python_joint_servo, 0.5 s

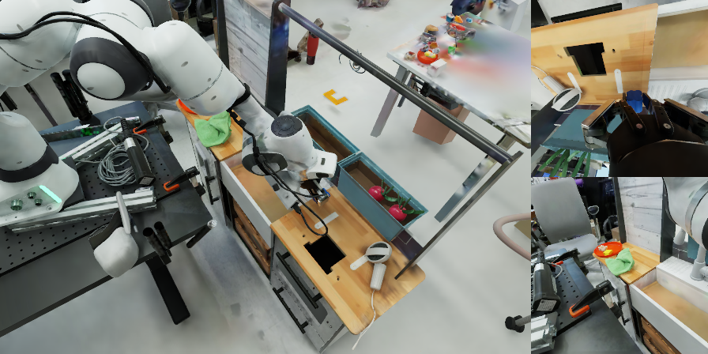R joints -28 61 2 -91 3 173 -29, 662 -334 87, 32 -13 -94, 3 99 -13, 38. Camera 245 -728 927, 30 52 -80, 87 -50 1
arm.servo_j([-0.488, 1.062, 0.027, -1.586, 0.059, 3.013, -0.513])
arm.gripper.move(0.038)

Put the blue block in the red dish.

arm.servo_j([-0.243, 0.772, -0.029, -2.051, 0.079, 3.167, -0.393])
arm.gripper.move(0.001)
